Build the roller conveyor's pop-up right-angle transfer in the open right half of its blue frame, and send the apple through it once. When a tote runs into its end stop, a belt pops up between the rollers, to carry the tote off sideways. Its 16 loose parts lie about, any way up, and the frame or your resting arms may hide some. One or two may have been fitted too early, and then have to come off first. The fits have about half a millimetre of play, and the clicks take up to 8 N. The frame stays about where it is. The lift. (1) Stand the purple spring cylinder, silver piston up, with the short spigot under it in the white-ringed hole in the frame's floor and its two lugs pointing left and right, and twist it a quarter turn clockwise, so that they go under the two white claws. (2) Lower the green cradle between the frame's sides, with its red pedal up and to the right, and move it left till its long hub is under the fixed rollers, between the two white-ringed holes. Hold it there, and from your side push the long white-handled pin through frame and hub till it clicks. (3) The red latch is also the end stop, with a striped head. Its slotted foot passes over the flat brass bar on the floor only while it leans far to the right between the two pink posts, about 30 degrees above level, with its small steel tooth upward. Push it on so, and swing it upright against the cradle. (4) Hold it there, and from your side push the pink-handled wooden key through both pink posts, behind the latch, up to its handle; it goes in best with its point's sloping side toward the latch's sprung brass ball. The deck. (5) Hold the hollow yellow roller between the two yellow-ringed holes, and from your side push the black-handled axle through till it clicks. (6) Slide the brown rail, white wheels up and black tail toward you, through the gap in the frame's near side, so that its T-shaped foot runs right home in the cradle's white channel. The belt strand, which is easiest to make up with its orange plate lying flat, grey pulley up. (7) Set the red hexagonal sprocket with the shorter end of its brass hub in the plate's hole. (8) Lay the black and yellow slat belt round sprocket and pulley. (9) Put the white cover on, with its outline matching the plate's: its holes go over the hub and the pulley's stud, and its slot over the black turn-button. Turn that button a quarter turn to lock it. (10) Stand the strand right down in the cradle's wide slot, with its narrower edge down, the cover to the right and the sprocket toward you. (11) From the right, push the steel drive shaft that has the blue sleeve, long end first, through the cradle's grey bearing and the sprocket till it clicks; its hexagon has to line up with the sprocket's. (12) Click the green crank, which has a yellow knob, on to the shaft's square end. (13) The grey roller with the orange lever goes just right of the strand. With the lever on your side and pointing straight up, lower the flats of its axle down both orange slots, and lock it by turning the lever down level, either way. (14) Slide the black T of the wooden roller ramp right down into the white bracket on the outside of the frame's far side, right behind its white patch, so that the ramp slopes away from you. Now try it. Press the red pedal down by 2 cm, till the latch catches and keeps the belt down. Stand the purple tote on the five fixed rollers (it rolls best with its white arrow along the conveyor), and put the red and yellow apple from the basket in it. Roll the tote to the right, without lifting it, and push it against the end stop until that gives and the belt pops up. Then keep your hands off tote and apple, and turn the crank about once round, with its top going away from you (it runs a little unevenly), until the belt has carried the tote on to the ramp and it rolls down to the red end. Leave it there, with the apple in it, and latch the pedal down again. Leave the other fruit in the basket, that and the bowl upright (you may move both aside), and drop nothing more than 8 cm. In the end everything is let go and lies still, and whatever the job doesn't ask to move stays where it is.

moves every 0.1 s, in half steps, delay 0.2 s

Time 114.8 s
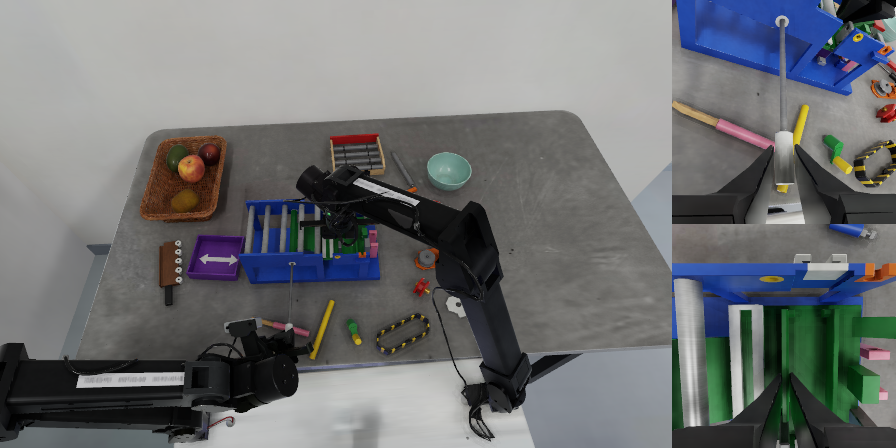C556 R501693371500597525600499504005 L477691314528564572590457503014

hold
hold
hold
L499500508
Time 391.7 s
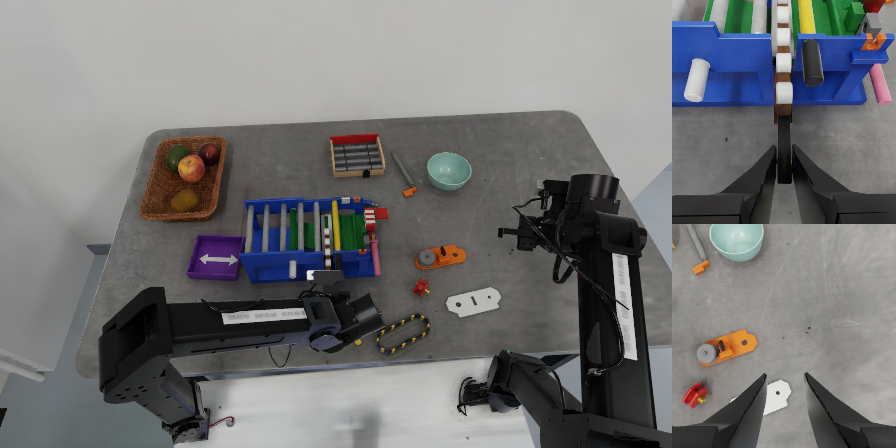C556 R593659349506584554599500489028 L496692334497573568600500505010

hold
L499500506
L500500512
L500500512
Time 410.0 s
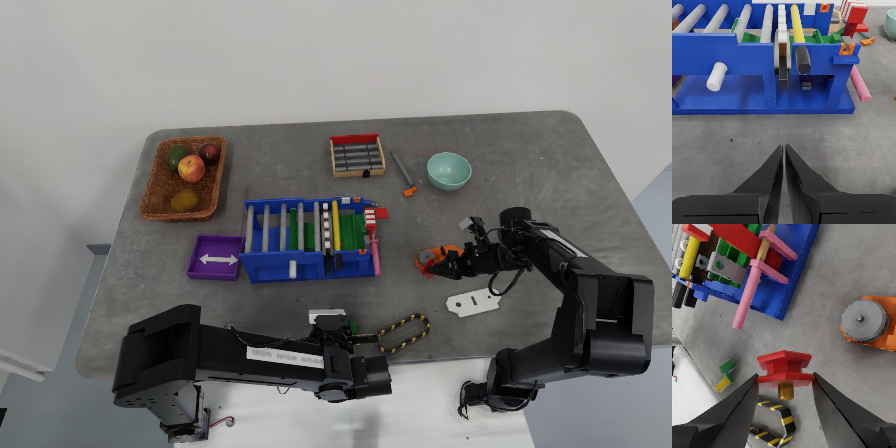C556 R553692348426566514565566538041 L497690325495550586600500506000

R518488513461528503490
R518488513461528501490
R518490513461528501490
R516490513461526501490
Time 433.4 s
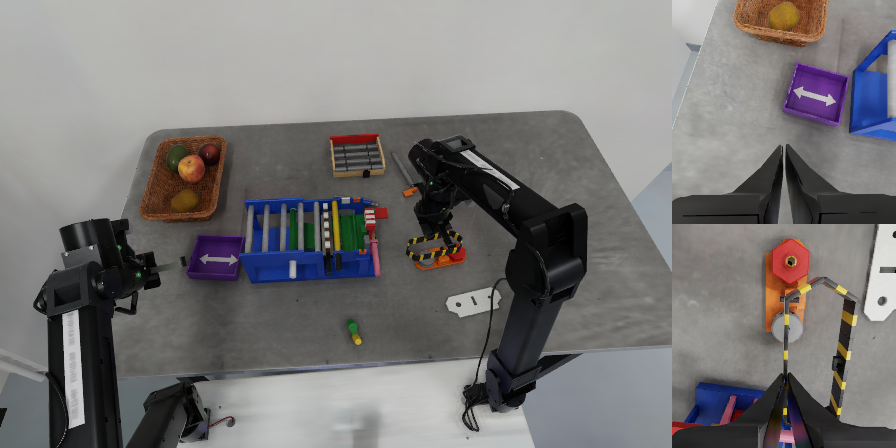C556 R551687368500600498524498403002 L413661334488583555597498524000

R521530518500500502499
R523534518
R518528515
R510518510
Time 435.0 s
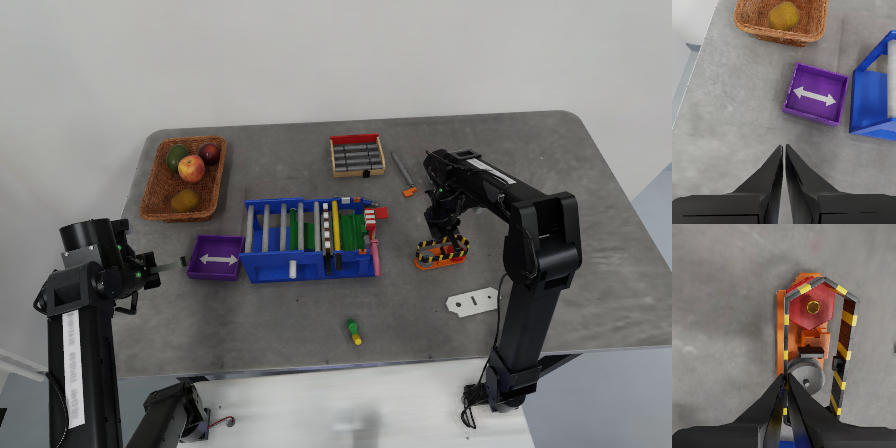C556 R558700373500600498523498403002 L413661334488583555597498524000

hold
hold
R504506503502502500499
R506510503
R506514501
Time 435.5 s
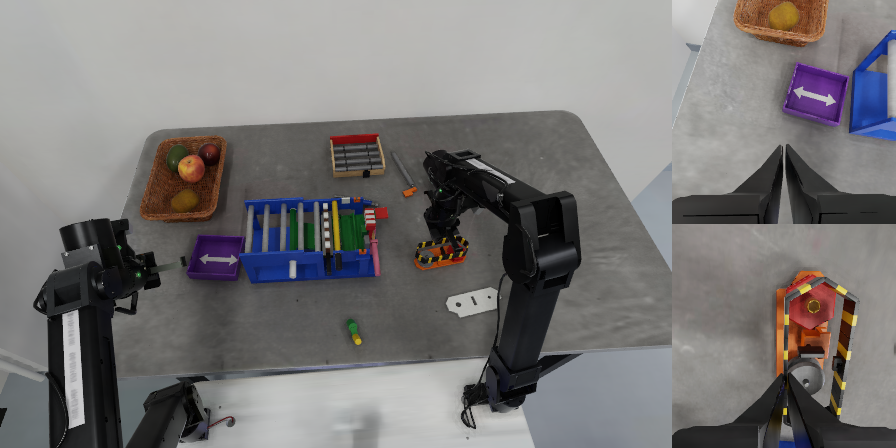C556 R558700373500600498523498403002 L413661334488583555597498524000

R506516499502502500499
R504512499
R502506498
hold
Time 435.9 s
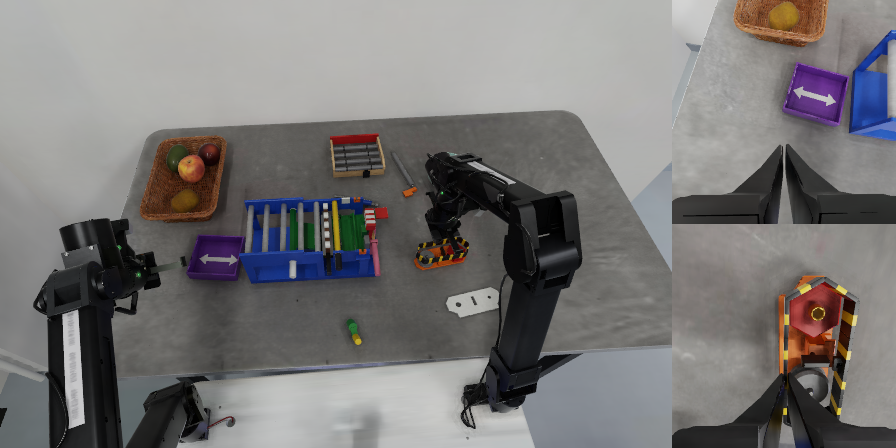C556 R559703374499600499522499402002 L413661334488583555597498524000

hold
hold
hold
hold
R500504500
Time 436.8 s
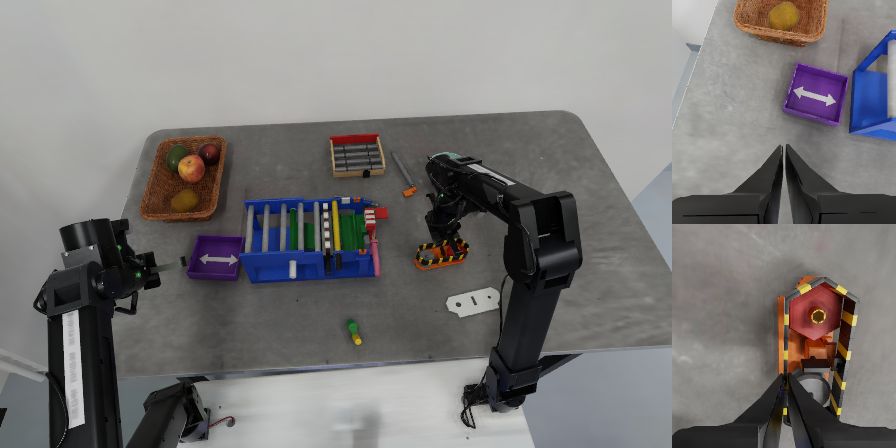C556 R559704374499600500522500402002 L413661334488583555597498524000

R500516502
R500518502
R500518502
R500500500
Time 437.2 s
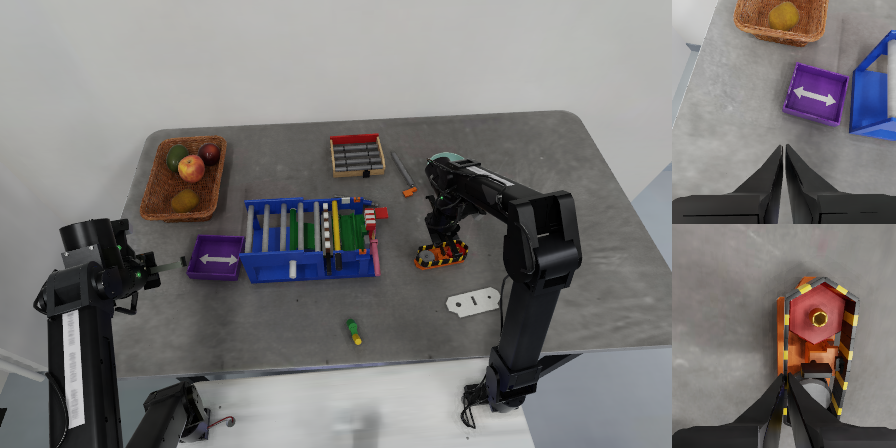C556 R559705374499600500522500402002 L413661334488583555597498524000

R500500500
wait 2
R500506500
R500510500
R500514500
R500518500
R500518500
R500500500
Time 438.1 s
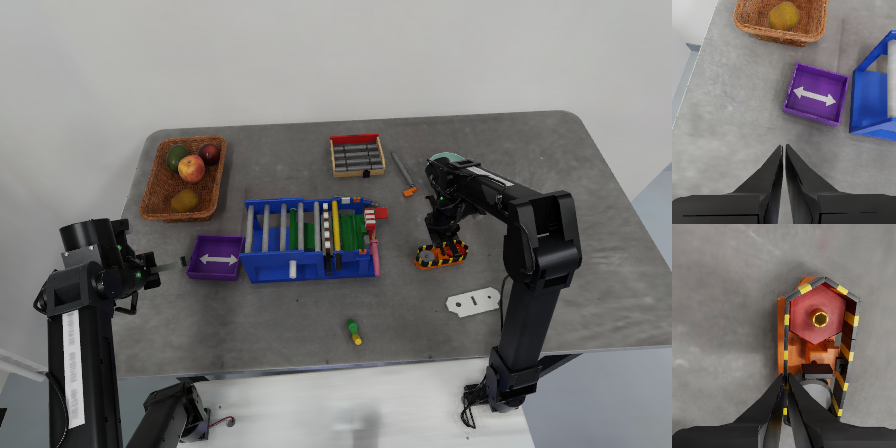C556 R559706374499600500522500402002 L413661334488583555597498524000

R500500500
hold
hold
hold
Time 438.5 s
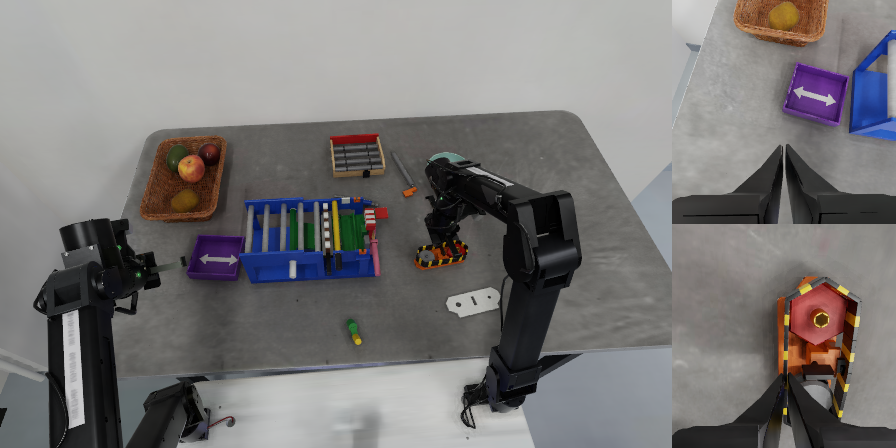C556 R559706374499600500522500402002 L413661334488583555597498524000

R500496500
R500490500
R500486500
R500482500
R500486500
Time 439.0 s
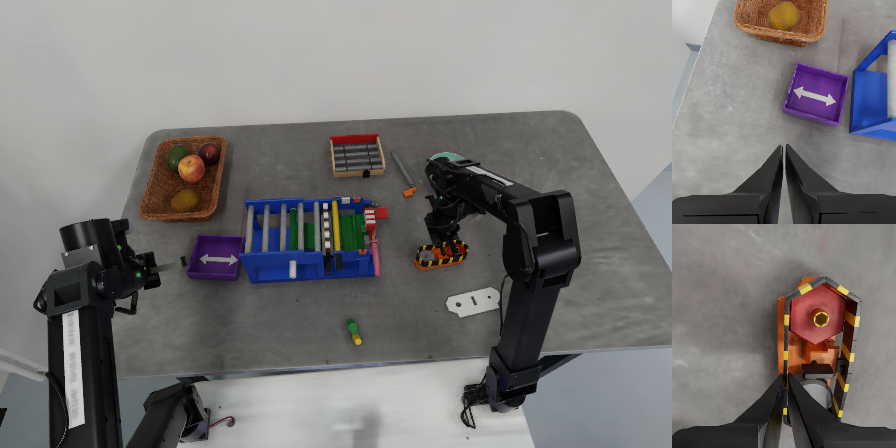C556 R559705374499600499522500402002 L413661334488583555597498524000

R500490500
R500494500
R500494500
R500494500
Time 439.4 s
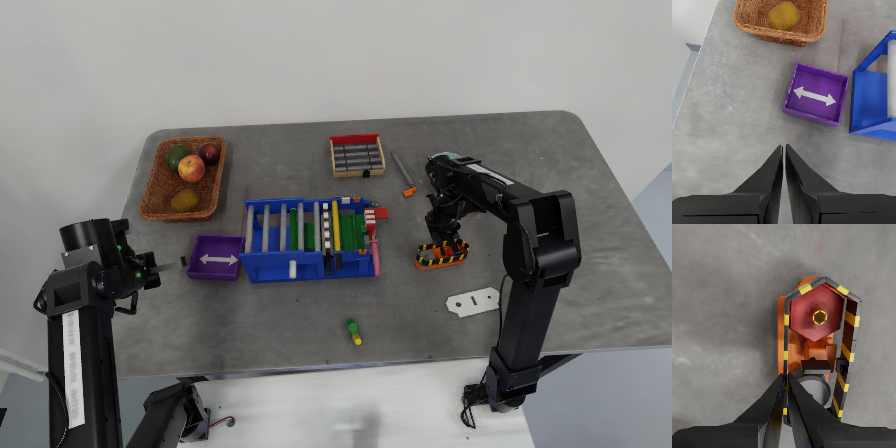C556 R559704374499600499522499402002 L413661334488583555597498524000

R500494500
R500496500
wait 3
R500500500508500503499
R500500500513502506499
R500502502509502506499
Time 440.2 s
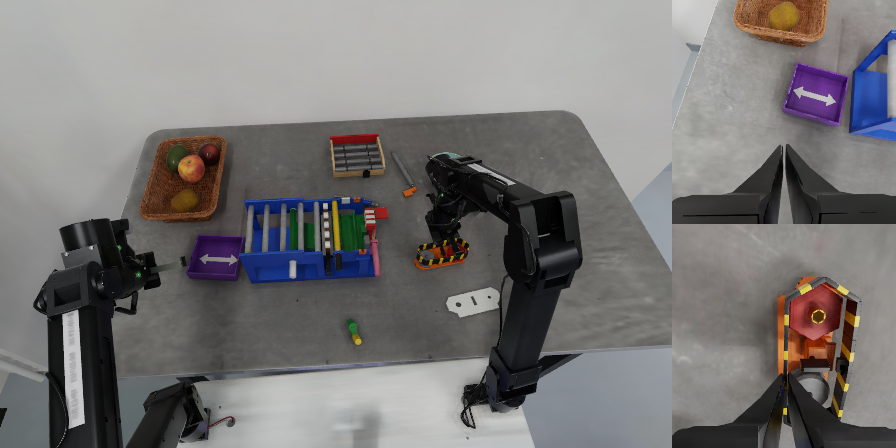C556 R559703373499600500522500402002 L413661334488583555597498524000

R497504504
R498504500
R500504498
R500504498
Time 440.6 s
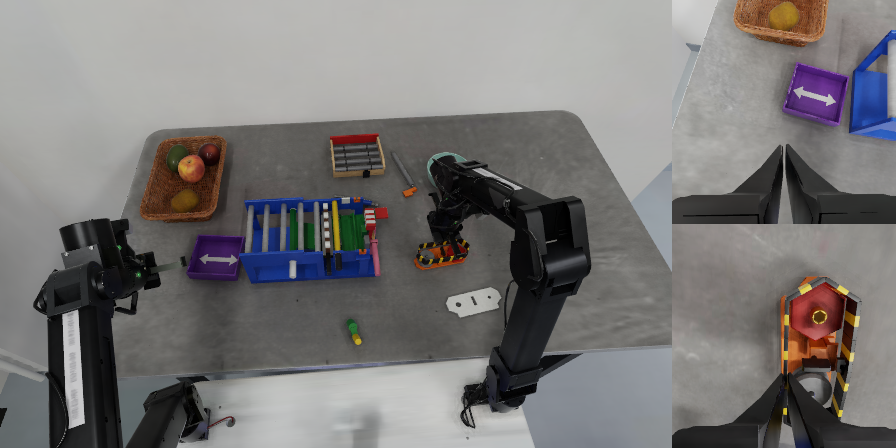C556 R559703374496600505521506402002 L413661334488583555597498524000

R500504500
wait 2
R500508498
R500512498
R500514500
R500514502
R500514502
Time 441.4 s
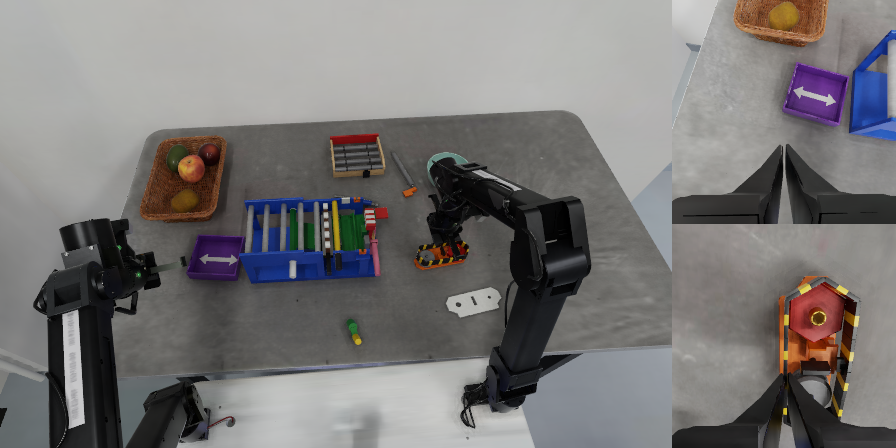C556 R559704374496600505521506402002 L413661334488583555597498524000

R500514500
R500518500
R500500500
R500500500
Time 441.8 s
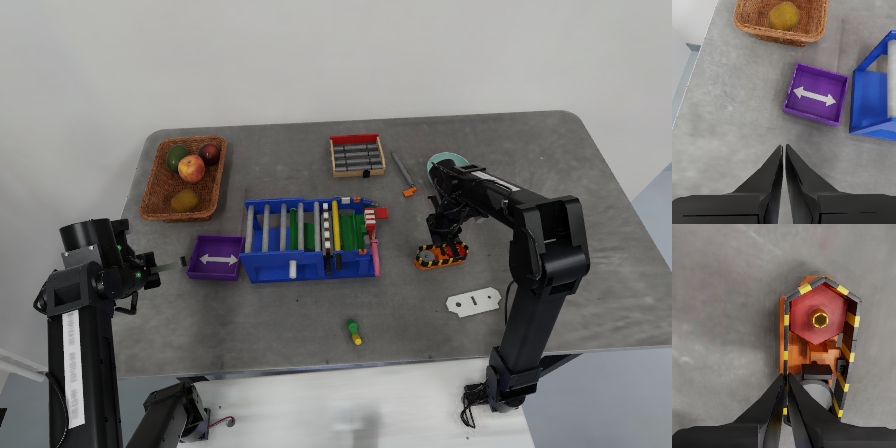C556 R559705374496600505521506402002 L413661334488583555597498524000

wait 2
R500506500
R500510500
R500514500
R500518500
R500518500
R500500500
R500500500
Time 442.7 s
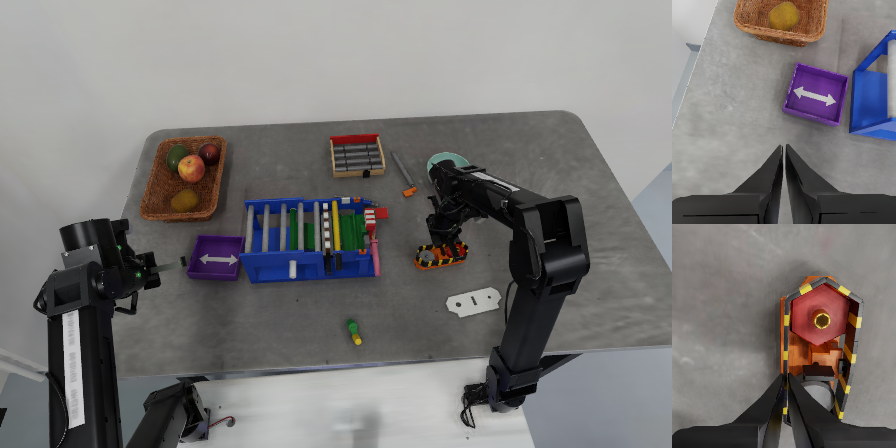C556 R559706374496600506521506402002 L413661334488583555597498524000

hold
hold
hold
R500496500
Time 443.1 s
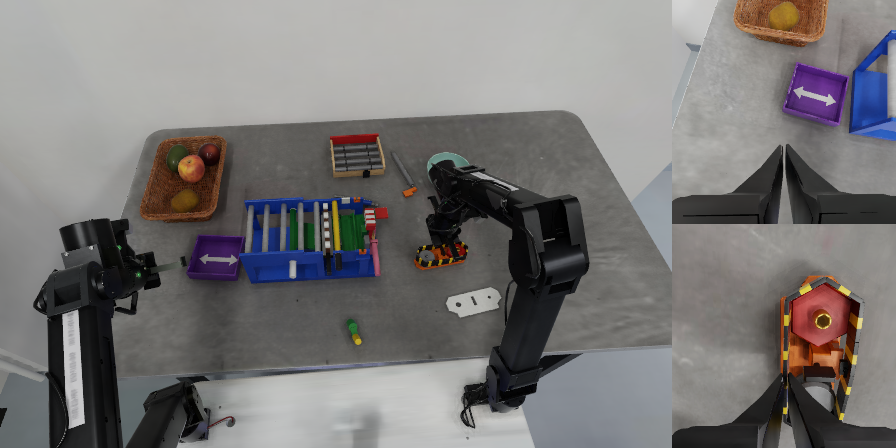C556 R559706374496600505521506402002 L413661334488583555597498524000

R500490500
R500484500
R500480500
R500486500
R500490500
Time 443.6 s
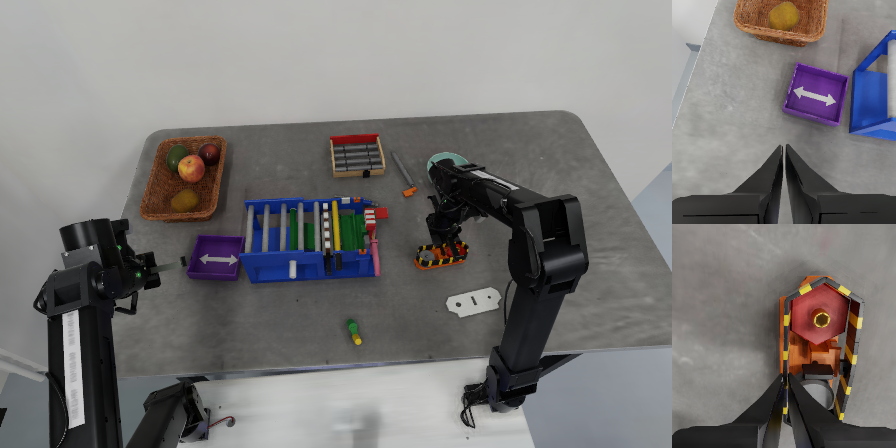C556 R559705374496600504521505402002 L413661334488583555597498524000

R500492502
R500492502
R500492502
R500494502
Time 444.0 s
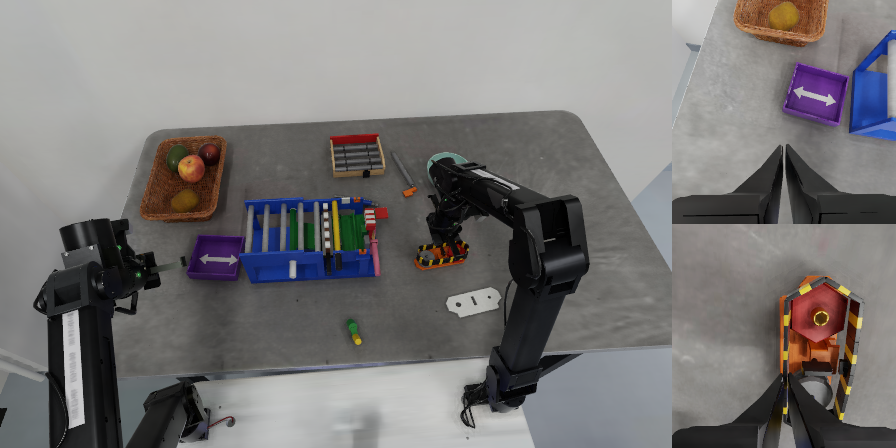C556 R559704374496600504521505402002 L413661334488583555597498524000

hold
hold
hold
hold
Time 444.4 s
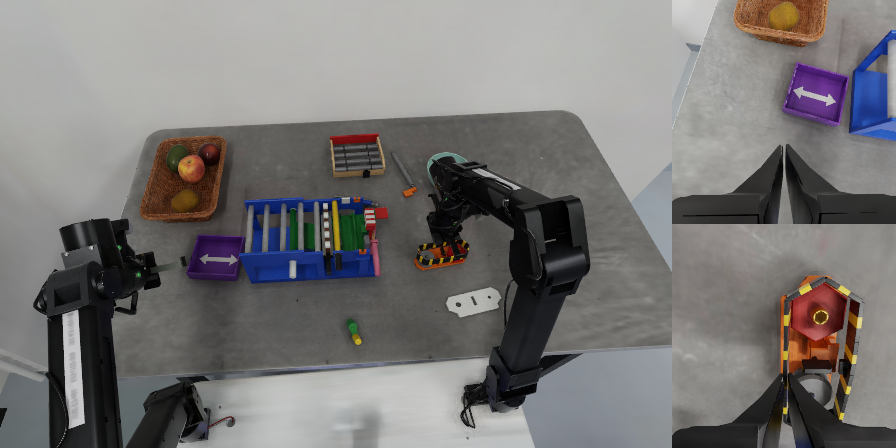C556 R559703374496600504521505402002 L413661334488583555597498524000

R502500502
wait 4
R502506500
R500512500
R500514500
R500518498
R503520496
R500520498
R500500500
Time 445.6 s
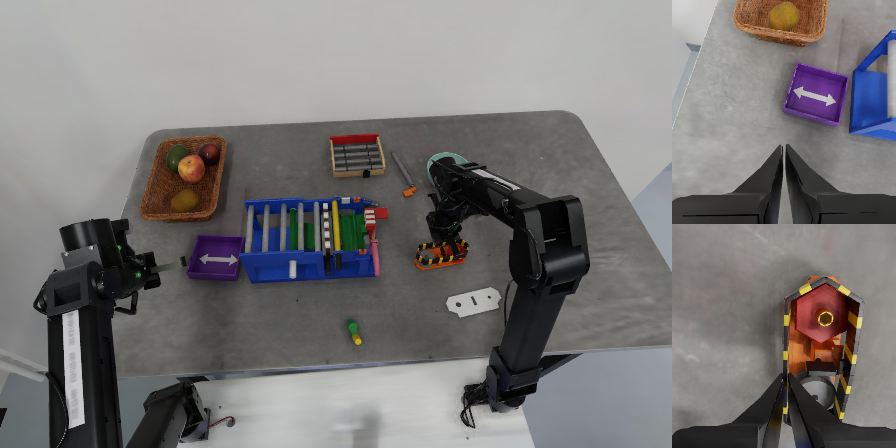C556 R559704374496600505521506402002 L413661334488583555597498524000

R500500500
hold
hold
R500506498
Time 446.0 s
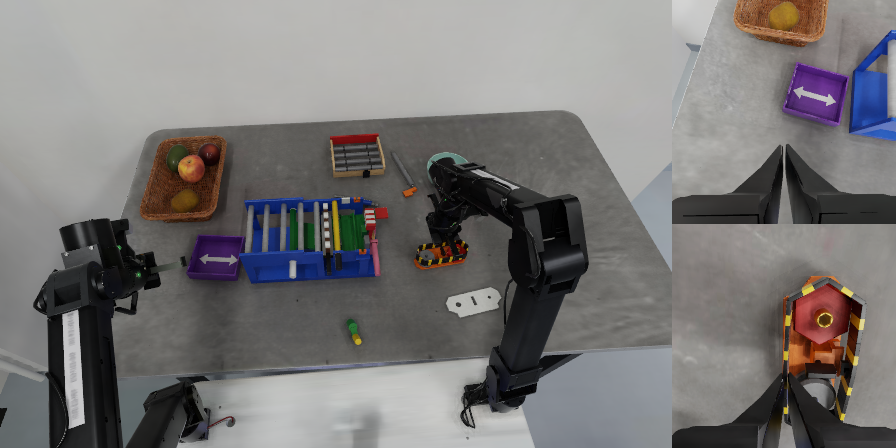C556 R559705374496600505521505402002 L413661334488583555597498524000

R500510498
R500514500
R500516500
R500516500
R500516500
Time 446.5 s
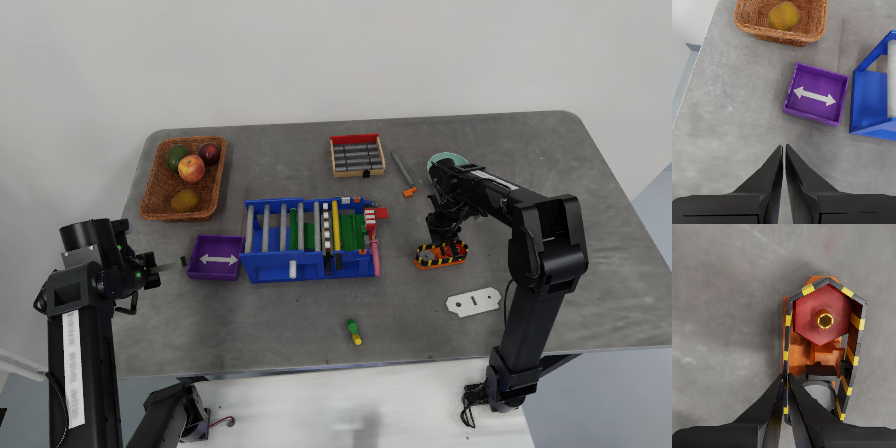C556 R559706374496600505521506402002 L413661334488583555597498524000

R500516498
R500514498
R500500500
hold
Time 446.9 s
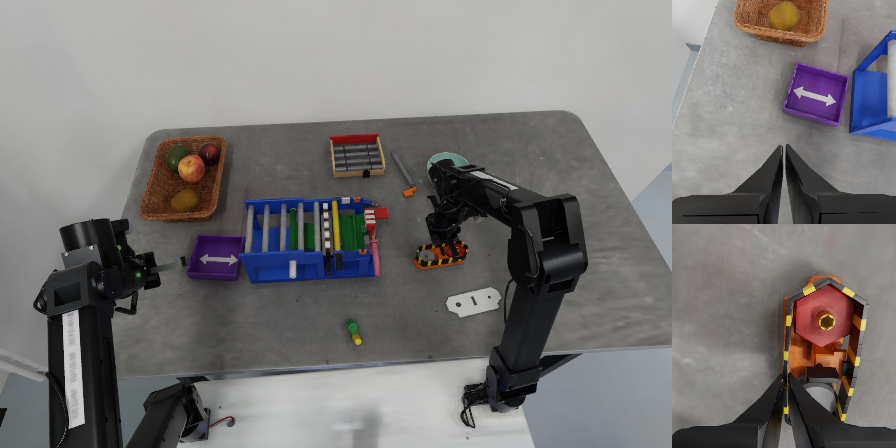C556 R559706375496600505521506402002 L413661334488583555597498524000

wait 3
R500496500
R500490500
R500484500
R500482500
R500488500
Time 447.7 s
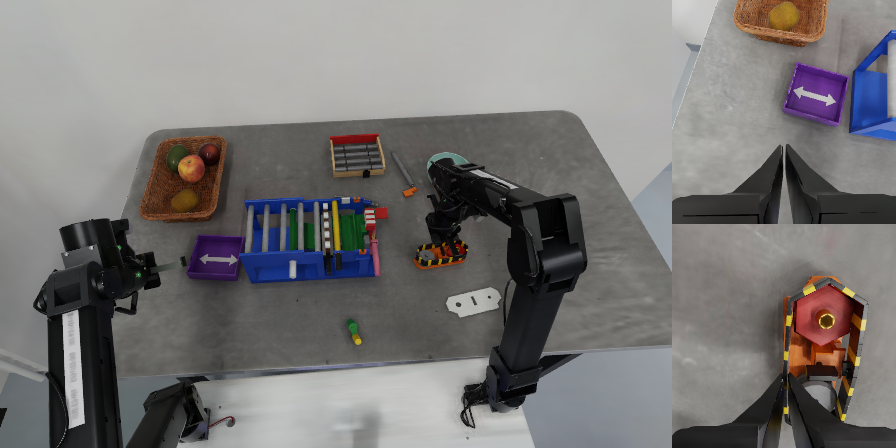C556 R559706375496600505521505402002 L413661334488583555597498524000

R500492498
R500496498
R500496500
hold
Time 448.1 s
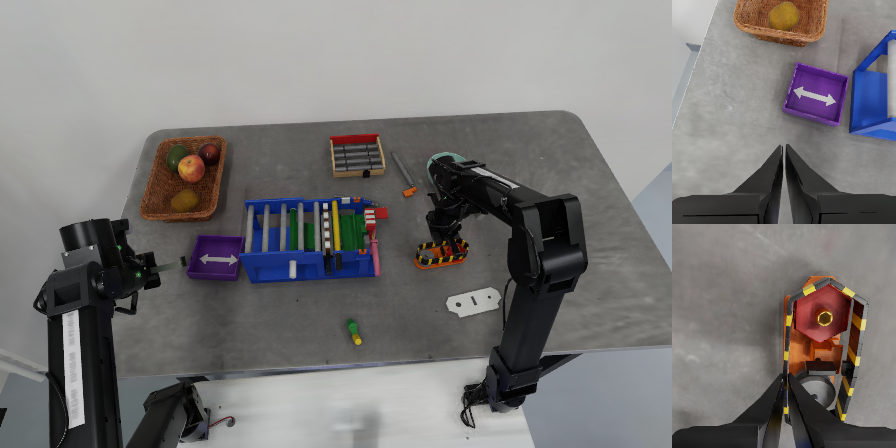C556 R559704375496600504521505402002 L413661334488583555597498524000

hold
R501498494
R502498488
R502500490
R501502496
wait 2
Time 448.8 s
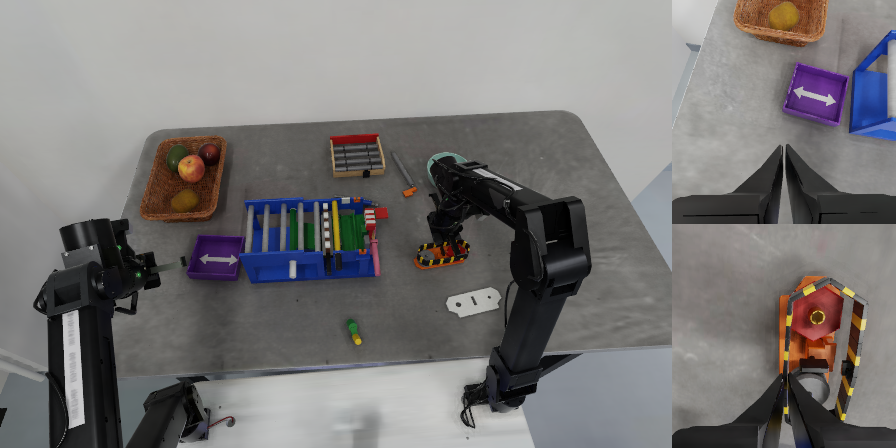C556 R559703373496600505521505402002 L413661334488583555597498524000

hold
hold
R500506498
R500510500
R500514498
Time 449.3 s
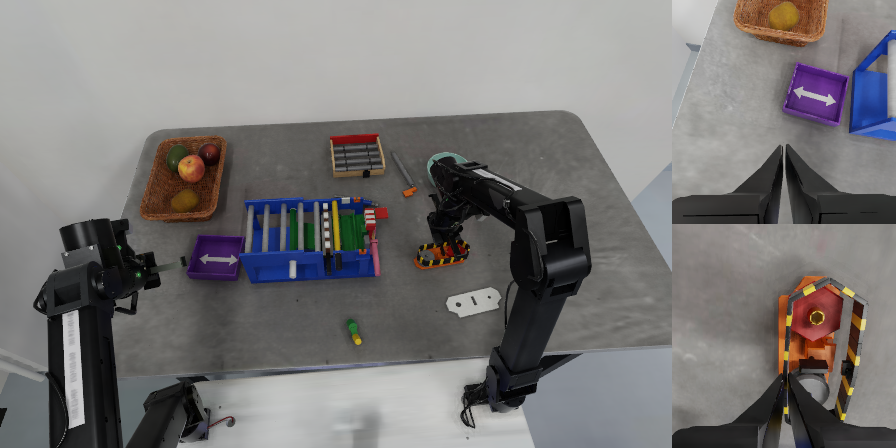C556 R559703373496600505521506402002 L413661334488583555597498524000

R500516498
R500520498
R500500500500500500499
R500500500
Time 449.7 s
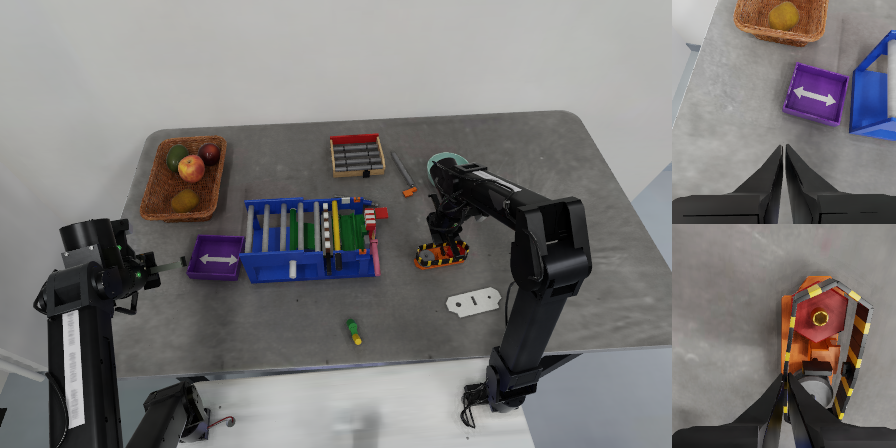C556 R559704374496600506521507402002 L413661334488583555597498524000

hold
hold
R500506500
R500510500
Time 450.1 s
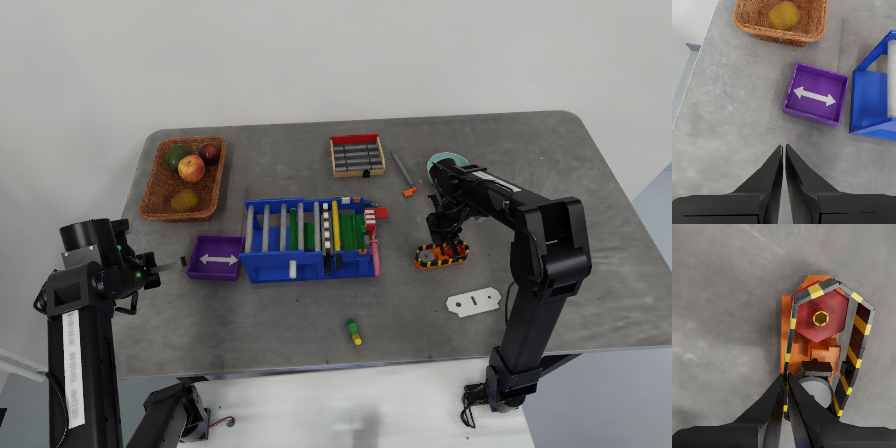C556 R559704374496600506521507402002 L413661334488583555597498524000

R500514500
R500518498
R501520496
R501522496
R500500500500500500499
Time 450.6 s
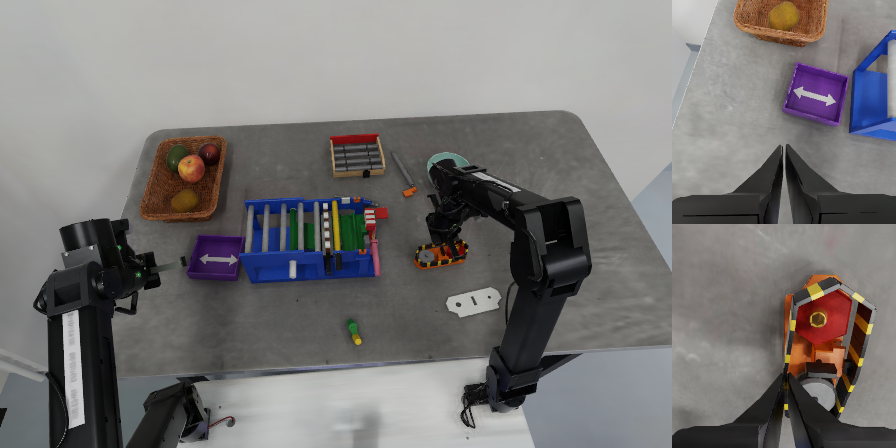C556 R559705374495600508521508403002 L413661334488583555597498524000

hold
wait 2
R500496500
R500488500
R500488500
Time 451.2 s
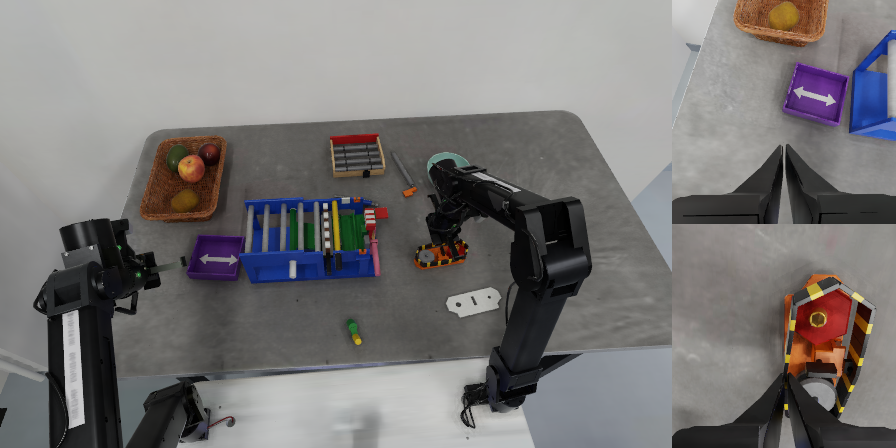C556 R559705374495600508521509403002 L413661334488583555597498524000

R500492500
R500494502
R500494502
R500494502
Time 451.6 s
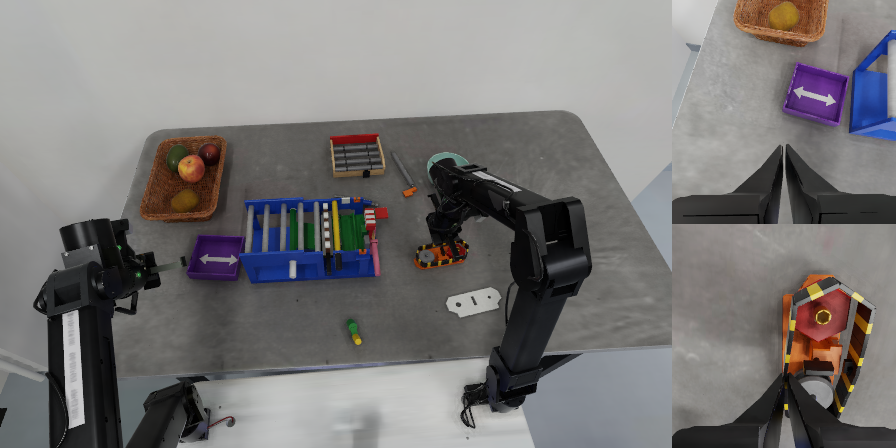C556 R559704374496600507521508402002 L413661334488583555597498524000

R500494502
R500496502
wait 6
R502502500499496506499
R502502498496494513499
R500504498495490517499
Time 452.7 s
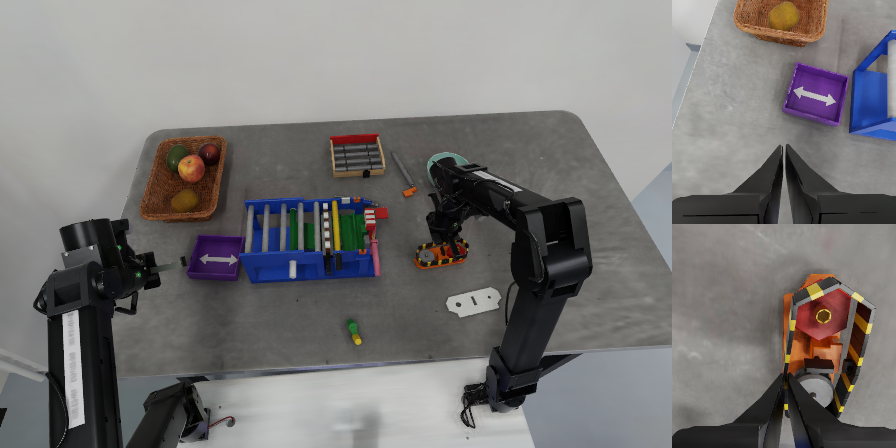C556 R559704374495600507521508402002 L413661334488583555597498524000

R498506498494488519499
R498506498496490513499
R497506495497494508499
R497504495
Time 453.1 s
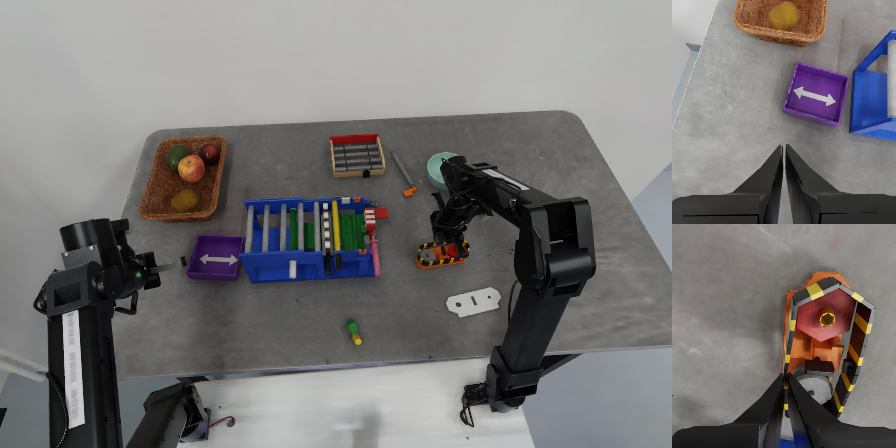C556 R559704374486599505523508403002 L413661334488583555597498524000

R496504497
R496504497
R496504497
R496504497
R498504498
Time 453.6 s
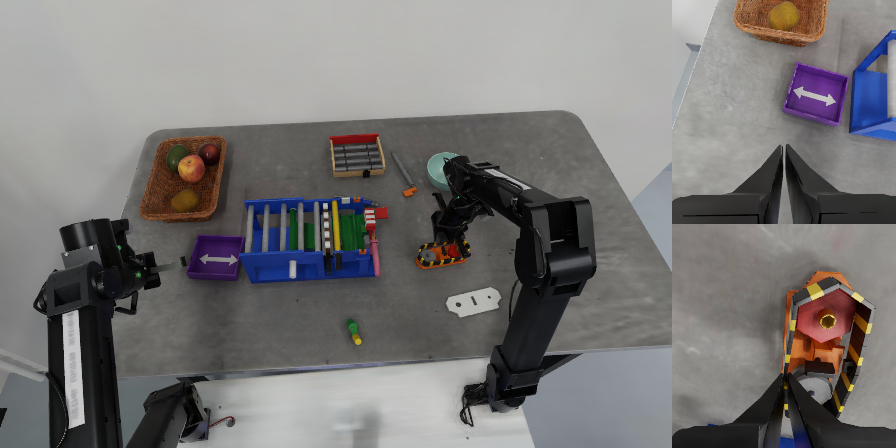C556 R560704374484599504525508403002 L413661334488583555597498524000

hold
hold
R498506500
R500510500
R500514500
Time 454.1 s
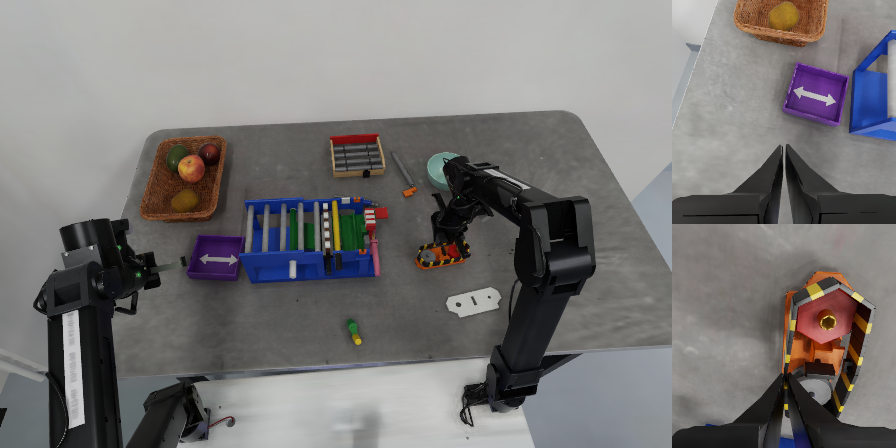C556 R559704374483599504525508404002 L413661334488583555597498524000

R500514500
R500516500
R500516498
R500516498
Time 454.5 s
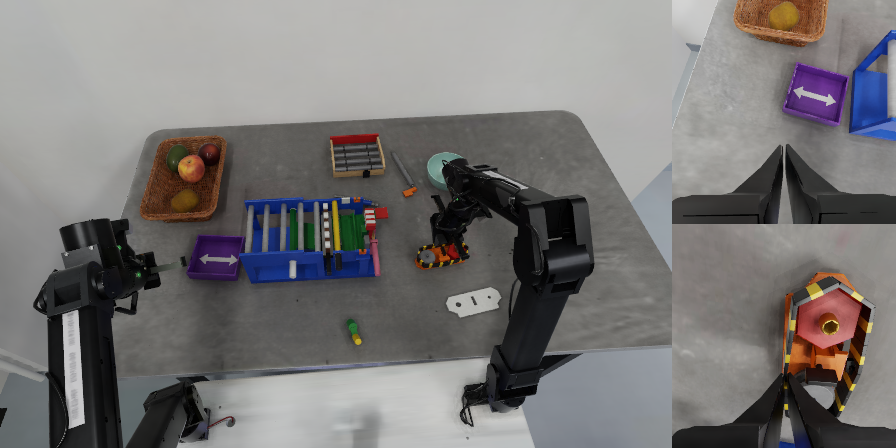C556 R559706374483598504525508404002 L413661334488583555597498524000

R502516500
R502512500
R500500500
hold
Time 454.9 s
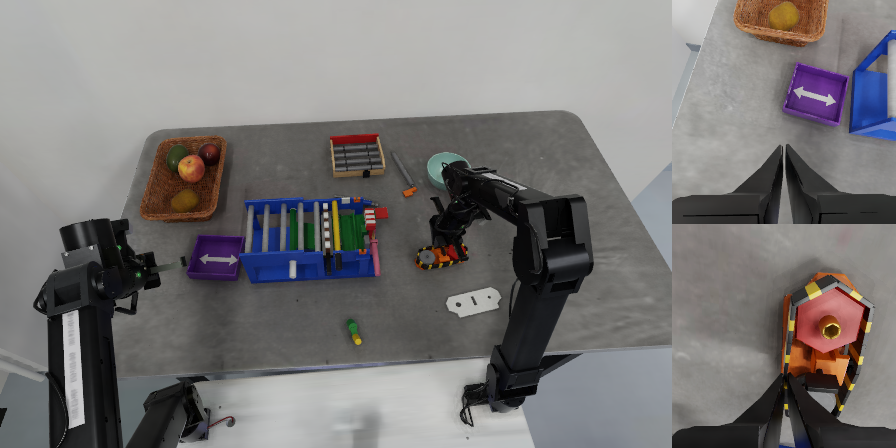C556 R559707374482598503525508404002 L413661334488583555597498524000

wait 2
R500506500
R500510500
R502510500
R500508500
R502508500
R502508500
R502508500
R502508500
R502506500
R502504500
R502504498
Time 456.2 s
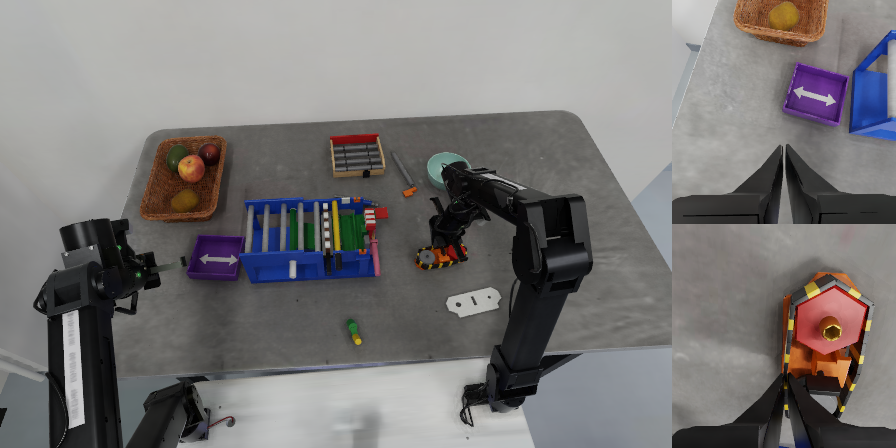C556 R559708374482598503525508404002 L413661334488583555597498524000

R502504498500500500514
R502504498500500500508
hold
hold
hold
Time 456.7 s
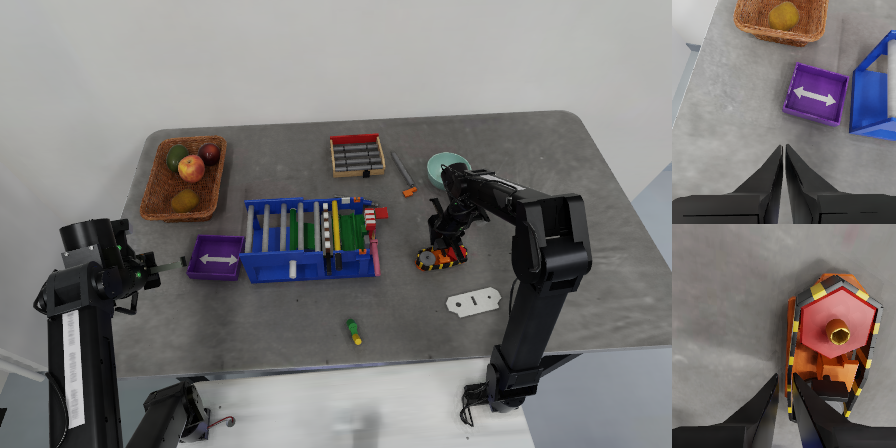C556 R559709374482598504525508404010 L413661334488583555597498524000

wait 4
R500476500
R500452500
R500436502
R500436502
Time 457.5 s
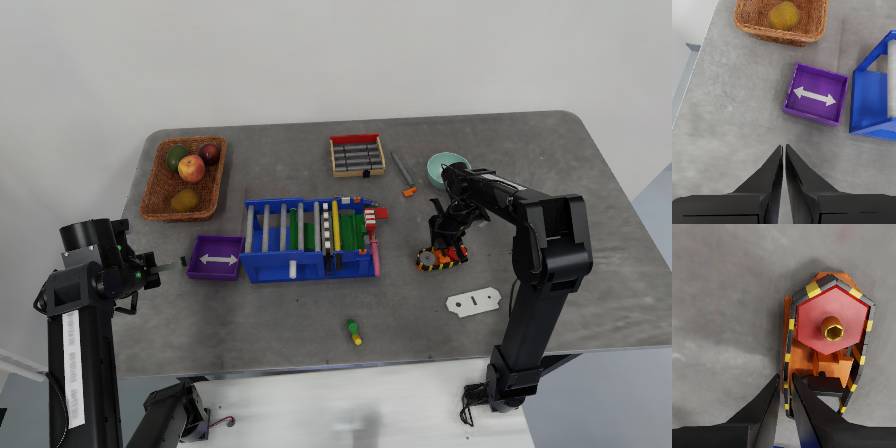C556 R559707374482598503525507404008 L413661334488583555597498524000

R506452477499500496500
R510462453497500493500
R516480434496500491500
R517496426496502489500
